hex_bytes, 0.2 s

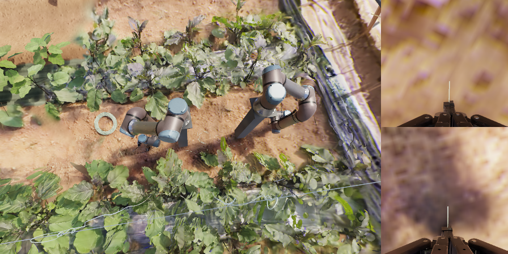R -416 2021 423, 6 100 -4, 12 4 99, 1. L 878 2016 679, -7 100 5, 56 8 -83, 1. Camera 2102, 0 95 30, 100 0 0

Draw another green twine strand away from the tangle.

8008078047FD7E77F9FFF7FC8068068067CE7ECFE8
